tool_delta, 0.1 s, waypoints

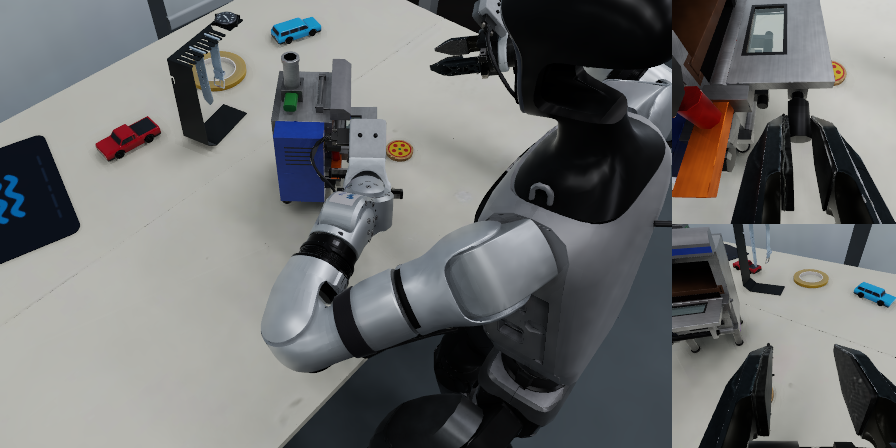R 163 545 754, -92 31 25, 26 0 97, 41. L 43 615 581, 4 51 86, 100 -1 -4, 14. Camera 711, 0 79 61, 100 0 0

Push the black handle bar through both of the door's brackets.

R500500500500500500501 L505499507500499499486
